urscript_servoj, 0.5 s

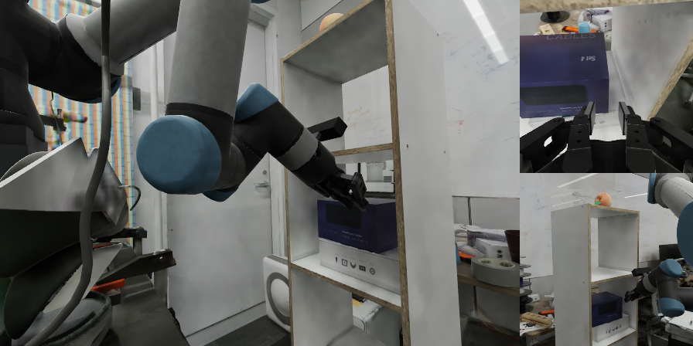R joints -224 -24 125 -237 -63 -23, 563 -205 -109, 78 -13 -61, -17 -98 -1, 28. Camera 146 -461 -56, 58 81 3, 81 -58 -4
servoj([-3.9127, -0.4220, 2.1745, -4.1357, -1.1082, -0.3928])
rq_move(171)

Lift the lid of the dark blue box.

servoj([-3.8863, -0.3704, 2.1020, -4.1421, -1.1251, -0.3703])
